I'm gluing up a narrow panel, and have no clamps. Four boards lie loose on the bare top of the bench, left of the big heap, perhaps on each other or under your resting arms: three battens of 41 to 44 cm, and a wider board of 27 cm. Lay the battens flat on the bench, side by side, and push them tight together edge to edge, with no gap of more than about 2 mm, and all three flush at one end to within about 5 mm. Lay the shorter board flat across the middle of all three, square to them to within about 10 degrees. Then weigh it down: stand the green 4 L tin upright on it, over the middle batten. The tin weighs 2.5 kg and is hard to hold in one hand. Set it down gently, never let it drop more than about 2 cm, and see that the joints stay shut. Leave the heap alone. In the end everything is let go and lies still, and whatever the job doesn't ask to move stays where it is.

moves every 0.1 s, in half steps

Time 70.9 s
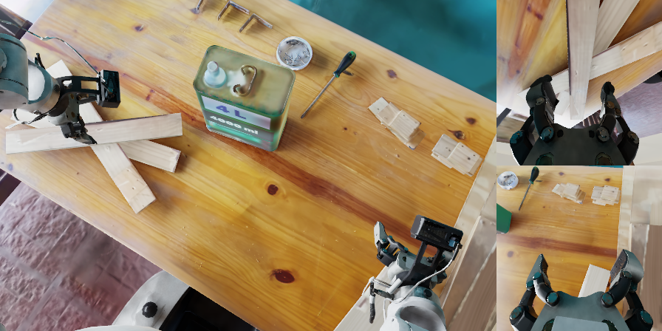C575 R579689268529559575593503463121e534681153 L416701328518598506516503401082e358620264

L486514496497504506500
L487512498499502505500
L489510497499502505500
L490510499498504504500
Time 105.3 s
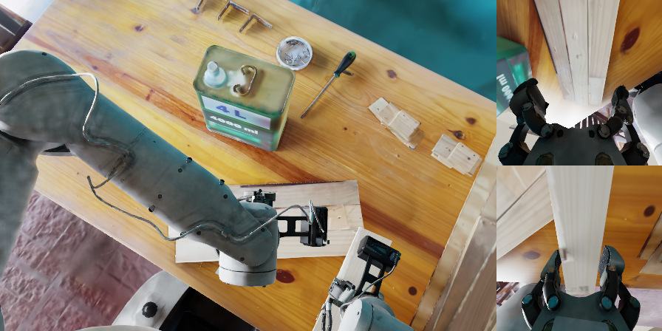C575 R554711240512597522589500454074e578656154 L507695273510597521496521402120e437607298

R473498525502484499490 L475440536498508504500
R473498525502484499490 L476438535498506501500
R473498525500486500490 L478436534498506501500e457440502
R473498525500488500490 L475438533498506501500e457436498
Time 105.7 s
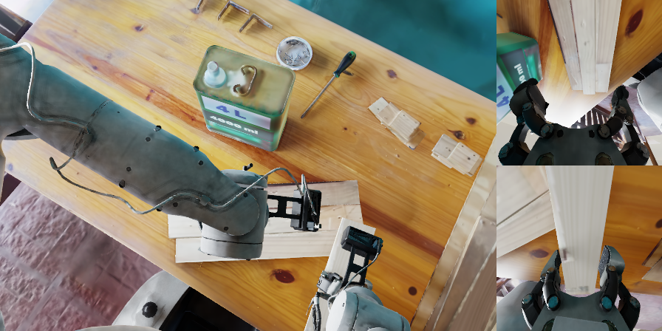C575 R549711244510597523593500463074e579657160 L502684278509598517490518402120e428598299

R476498526502490499490 L477438539501508502500
R473498525502490499490 L473440537499508503500
R473498525500490500490 L475438536497506502500
R474496527500490500490 L476438535497506502500e458450488
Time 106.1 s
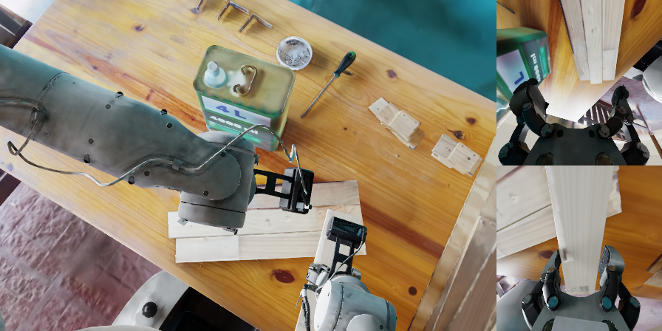C575 R544711249508597524595500469074e579657166 L496672285508599514484515403120e419591299

R476496526502492499490 L482442543498506501500e466446485
R473498525502492499490 L485444553501506502500
R473500525500492500490 L489454560499506503500
R474498527500492500490 L495460563497506502500
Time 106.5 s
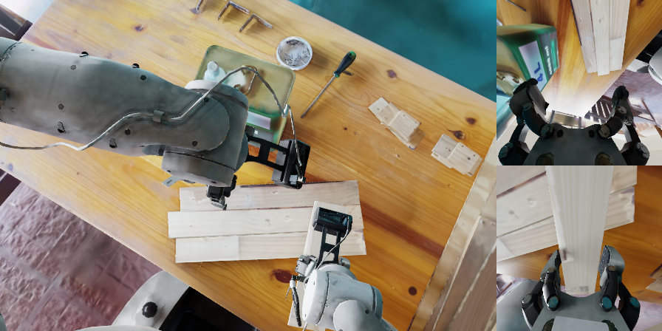C575 R538711253507597524597499474074e579657173 L494663294507599512477513404120e414584296

R474496527500492500490 L503468568497506502500e498470489
R473498525500492500490 L508474569497506502500e510466489
R473498525502492499490 L509480574499504503500
R473498525503490501490 L511486573499504503500
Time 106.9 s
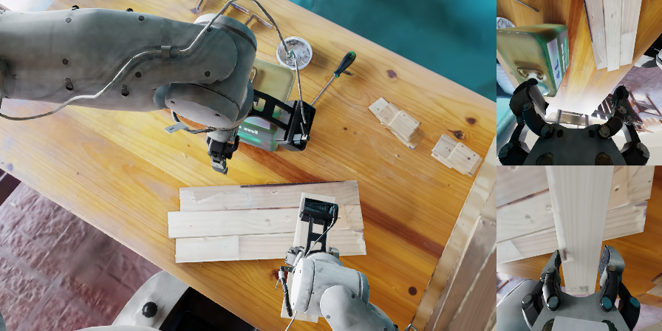C575 R533711258506597525598499480074e578656180 L495658308506599509472511405120e416580295

R474498527501490502490e501486537 L511492570498504504500
R474498527500492500490e501482541 L510496568498504504500e535488496
R477496528501492497490 L511500570498504504500e538484494
R474498527502492499490 L510498576
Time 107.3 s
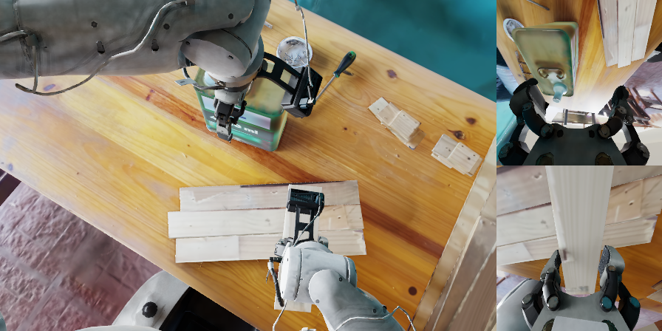C575 R528711263504597525599500485074e577654187 L498657321504600507468508406120e422579295

R473498525502490499490 L512500575500500500500
R473498525502490499490e496484537 L510506571498502501500
R474498527500492500490e497480539 L510508564e545508497
R479496527502492499490 L509508558499500503500e546506496
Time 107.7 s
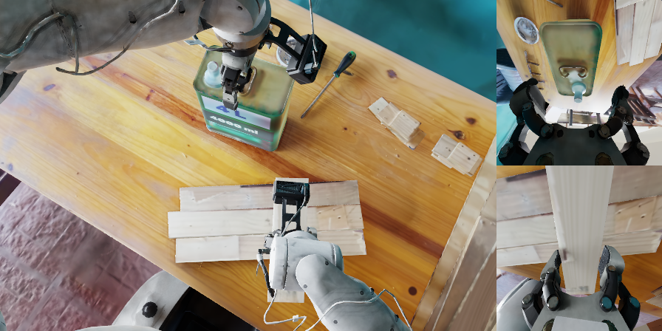C575 R523711267502597525600500491074e575653194 L500658334504600506466507406120e429581295

R475496529502492499490 L503504536
R473500525500490500490 L499502514
R473498525500490500490e491484536
R472498523500492500490e494480536
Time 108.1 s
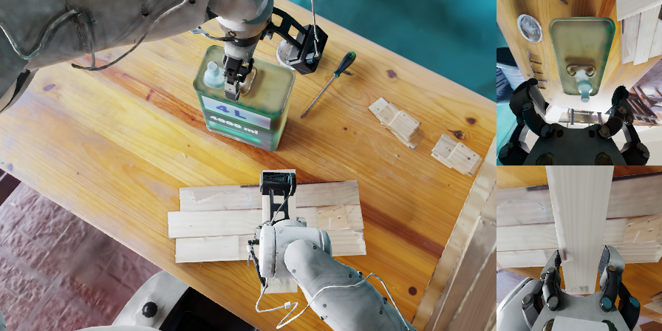C575 R518711272501597525600500497074e573652200 L501658338503600506466507406120e432582295

R485496518 Le507484491
R487498517502496499490 Le508482490
R486500515502494499490 L498496504
R483498515503494501490e496484521
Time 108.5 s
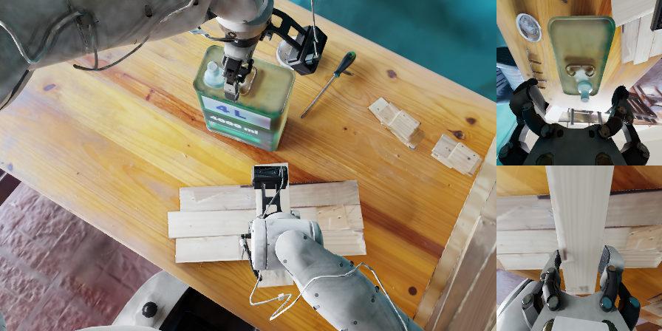C575 R515711274500597525600500501074e571650204 L500658338503600506466507406120e433580294

R490498511e501480518
R496502509
R495508508500498500490
R491512505
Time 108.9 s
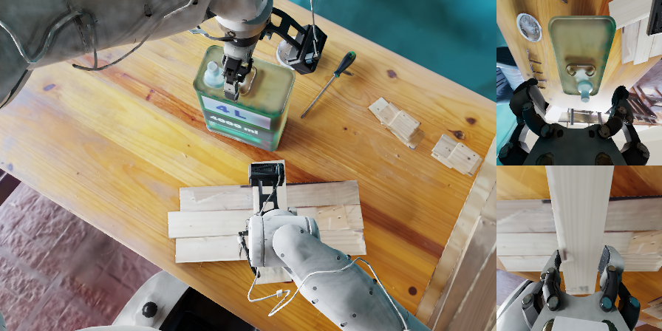C575 R514712276500597526600500502074e571648206 L500658338503600506467507406120e433580294

R491512505
R491510505500496500490e497492511
R495506503e501490509 Le506490494
Le504490495
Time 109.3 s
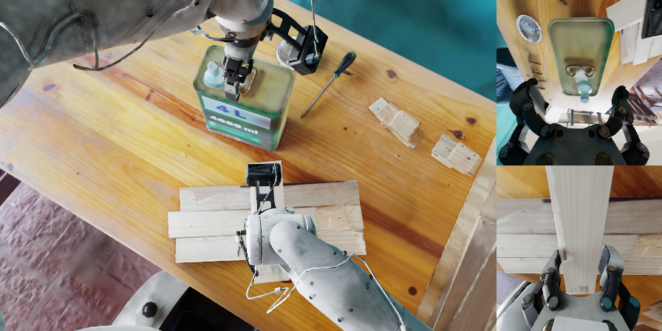C575 R513714276499597525600500503074e571648207 L501658337503600506466507406120e434579293

hold
hold
hold
hold
hold
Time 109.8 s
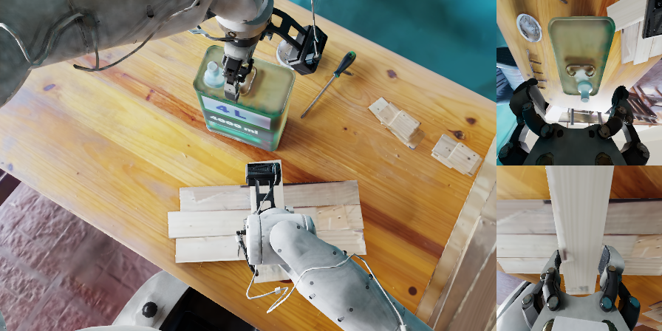C575 R513713277499597525600500503074e571648207 L500658338503600506466507406120e434579293

hold
hold
hold
R501506495
R504514491500502500490
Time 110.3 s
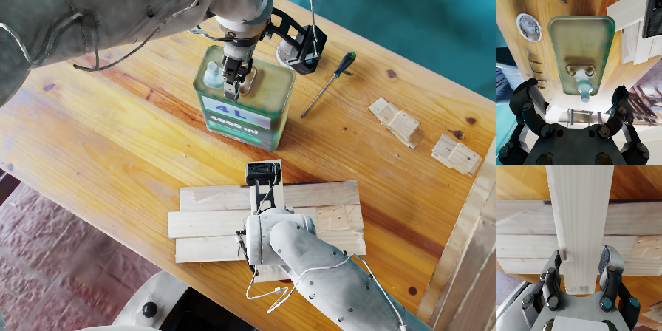C575 R513714277499597526600500503074e571648207 L500658338503600506466507406120e434578293

R505520488
R503520489
R500514493
R501510497
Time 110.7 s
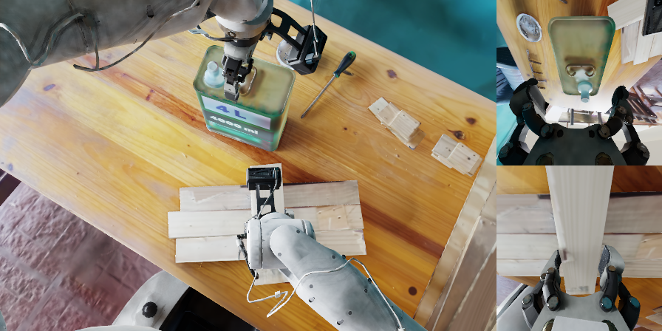C575 R513717275499597526600500503074e571649205 L500658338503600506466507406120e434578293

R502506499500502500514
R501504497500502500512
R501502497500500500510
hold
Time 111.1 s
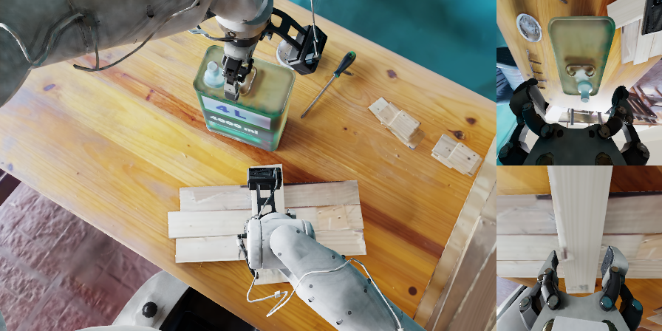C575 R513717275500597526600500502085e571649205 L500658338503600506466507406120e434578293

R503478494
R507454491
R526456480502504499500
R541470467504506500500
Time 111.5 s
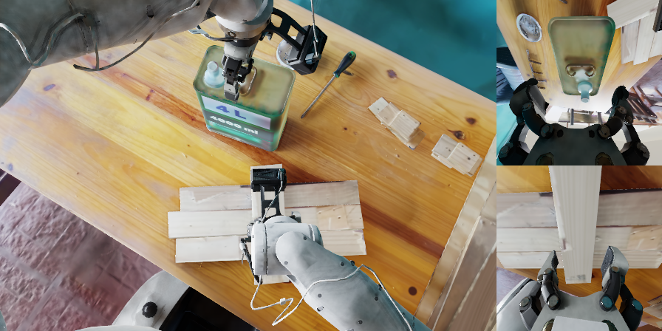C575 R516710272500596527600500501085e575646203 L500658338503600506466507406120e434578293

R551484453502506499500
R551484453502506499500e543478447
R550486454503506501500
R550486454503506501500
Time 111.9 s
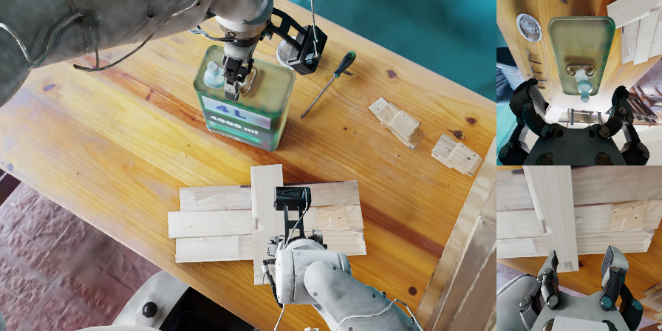C575 R526708263501596528600499497085e583643192 L500658338503600506466507406120e434578293

R550486452503506501500
R548486451503506501500
R548488451
R549488453502504499500
